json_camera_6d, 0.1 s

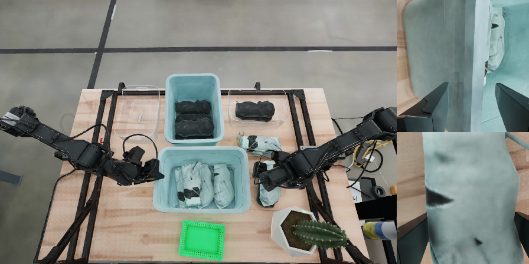R 285 186 862, -9 37 92, 97 25 0, 69. L -143 159 768, 69 30 66, 72 -28 -63, 39. Camera 934, -1 -41 -91
{"right": {"position": [0.285, 0.186, 0.862], "rotation": [0.232, -0.895, 0.381, 0.968, 0.249, -0.004], "gripper": 0.069}, "left": {"position": [-0.143, 0.159, 0.768], "rotation": [0.001, -0.912, 0.411, 0.721, -0.285, -0.632], "gripper": 0.039}}

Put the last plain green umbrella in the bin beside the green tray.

{"right": {"position": [0.286, 0.186, 0.862], "rotation": [0.227, -0.896, 0.383, 0.970, 0.242, -0.008], "gripper": 0.027}, "left": {"position": [-0.143, 0.158, 0.768], "rotation": [-0.002, -0.910, 0.414, 0.719, -0.288, -0.632], "gripper": 0.000}}
